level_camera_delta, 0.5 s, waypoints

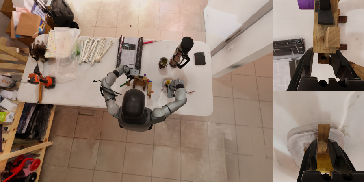R 285 1009 230, -1 100 -5, -96 0 29, 20. L -24 959 338, 50 86 -10, -23 2 -97, 32. Camera 1044, -1 98 21, 100 1 0

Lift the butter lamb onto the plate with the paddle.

R503499501500501499486 L500500500500500500485
